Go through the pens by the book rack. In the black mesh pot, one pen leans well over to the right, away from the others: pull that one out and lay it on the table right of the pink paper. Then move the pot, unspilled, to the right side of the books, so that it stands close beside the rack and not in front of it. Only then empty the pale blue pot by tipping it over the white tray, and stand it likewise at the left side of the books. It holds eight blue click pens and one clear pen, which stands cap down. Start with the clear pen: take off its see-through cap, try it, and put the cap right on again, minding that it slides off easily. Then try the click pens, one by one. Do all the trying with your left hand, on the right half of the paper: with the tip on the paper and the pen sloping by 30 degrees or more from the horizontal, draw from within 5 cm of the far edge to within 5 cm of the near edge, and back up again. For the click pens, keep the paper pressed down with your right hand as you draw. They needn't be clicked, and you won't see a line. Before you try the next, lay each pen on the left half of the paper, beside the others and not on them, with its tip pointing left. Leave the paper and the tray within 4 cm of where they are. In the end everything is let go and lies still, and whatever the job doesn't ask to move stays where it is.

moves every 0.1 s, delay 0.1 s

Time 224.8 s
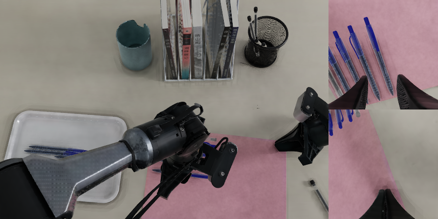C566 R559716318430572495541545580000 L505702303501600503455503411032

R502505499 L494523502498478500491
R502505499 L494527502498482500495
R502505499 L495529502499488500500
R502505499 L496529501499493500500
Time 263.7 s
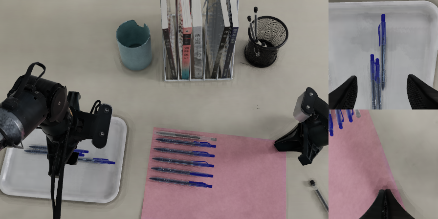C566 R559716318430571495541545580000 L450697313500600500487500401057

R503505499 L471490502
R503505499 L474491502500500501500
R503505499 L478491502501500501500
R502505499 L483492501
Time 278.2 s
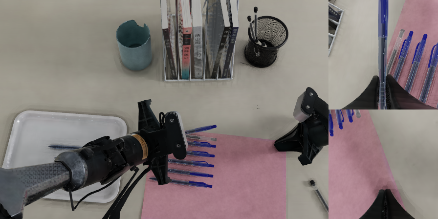C566 R558716318430571495541545580000 L504703321552572545525538411007

R503505499 L537502501495498484493
R503505499 L540502501494498482493
R503504499 L532502501494498485493
R503504499 L534501500493499484493
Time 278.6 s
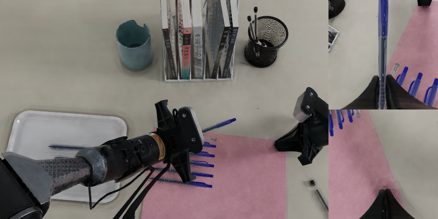C566 R558716318430571495541545580000 L515704322561566544533529410007

R503505499 L538501500492499482493
R503505499 L530501500494500486493
R503505499 L531502499493501486493
R503505499 L533503500492500485493
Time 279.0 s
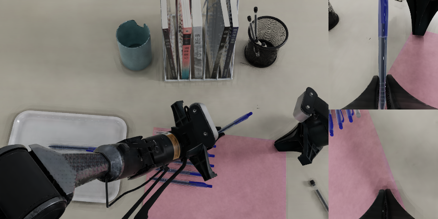C566 R558716318430571495541545580000 L527704322572557541540515409007

R503504499 L529509499492500486493
R502504499 L522514499494500489493
R503505499 L512517499497500494493
R503505499 L506516499498500497493
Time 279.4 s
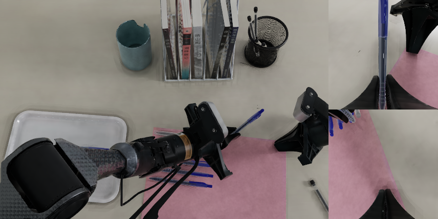C566 R558716318430571495541545580000 L535706322578550538541504409007

R503505499 L503512500
R503505499 L502508500
R503504499 L501506494500502499493
R503504499 L501505487500503499493
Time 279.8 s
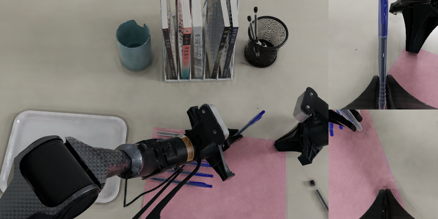C566 R558716318430571495541545580000 L537709322579548537542501409007

R503505499 L502506472500506500493
R503505499 L502507460500508500493
R503505499 L501507465499507501493
R503505499 L499507463499507501493
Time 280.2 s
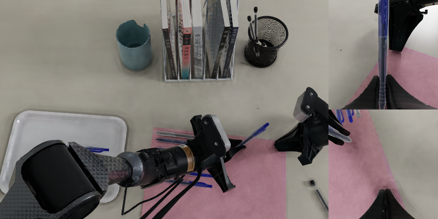C566 R558716318430571495541545580000 L538709315582547533536502407007

R503504499 L497507460499508502493
R503504499 L497507462499507502493
R503505499 L496507460499508502493
R503505499 L494508458499508501493
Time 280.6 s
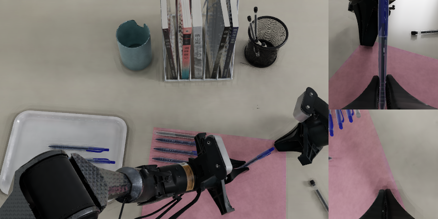C566 R558716318430571495541545580000 L538709303584547526529501404008

R503505499 L494507462499507501493
R503504499 L492507460499508501493
R503504499 L491508458499509502493
R503505499 L491507462499508502493
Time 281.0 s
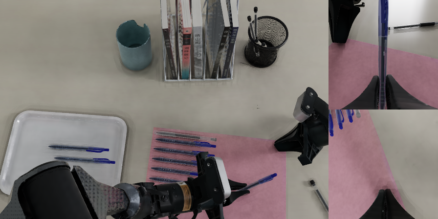C566 R558716318430571495541545580000 L538709291587546519520501402007

R503505499 L490507465499508502493
R503505499 L489507466499507502493
R503505499 L492509484499503502493
R503504499 L495510502500500503493
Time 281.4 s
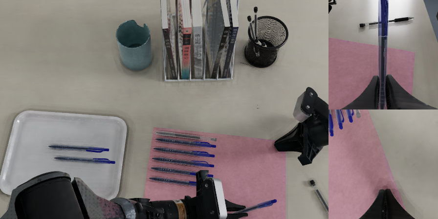C566 R558716318430571495541545580000 L536709281588546512513501401007

R503504499 L499509523499495503493
R503505499 L501509537499492503493
R503505499 L500509536499492503493
R503505499 L499510537499492503493
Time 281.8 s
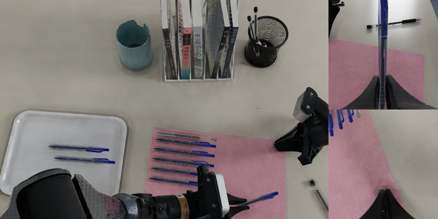C566 R558716318430571495541545580000 L537709287587546516517502401007

R503504499 L499509539498492502493
R503504499 L498509535498493502493
R503505499 L496509537498492502493
R503505499 L496509539499492503493
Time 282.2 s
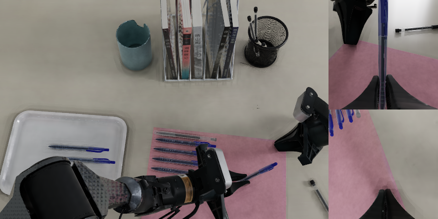C566 R558716318430571495541545580000 L538709299586546524526502403007

R503504499 L495510535498493503493
R503504499 L493510537498493503493
R503505499 L492510539498492502493
R503505499 L492510534498493502493
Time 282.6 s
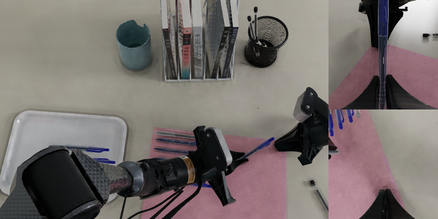C566 R558716318430571495541545580000 L539709309583546530533502406007

R503505499 L492508531498494502493
R503504499 L492508527498495503493
R503504499 L493508519498496503493
R503505499 L494498511499498502493
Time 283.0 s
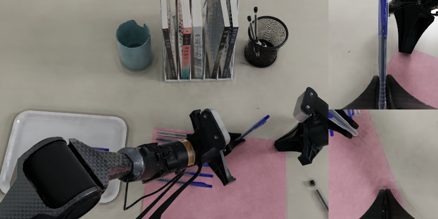C566 R558716318430571495541545580000 L538709321581547536540502408007

R503505499 L496487505
R503505499 L496483503
R503504499 L497481503
R503504499 L497488503
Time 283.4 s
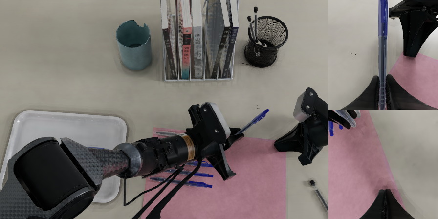C566 R558716318430571495541545580000 L537706322580548537541502409007

R503505499 L497495503
R503505499 L497499503
R503505500 L497500503
R503504499 L497500503
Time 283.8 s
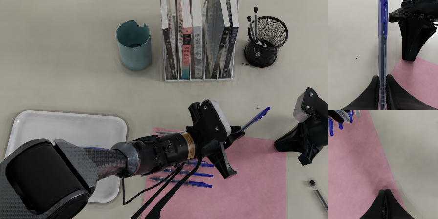C566 R558716318430571495541545580000 L537703322580548536541502409007

R503504499 L497499503
R503505499 L498500503
R503505499
R503505499
R503504499
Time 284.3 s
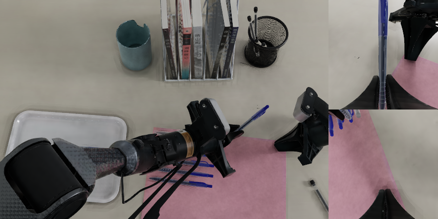C566 R558716318430571495541545580000 L536703323580548537541502409007

R503504499
R503504499
R503505499
R503505500 L497501497500500502493
R503505499 L495501495501500505493
R503504499 L488502489503500511493
R503505499 L481505485504501517493
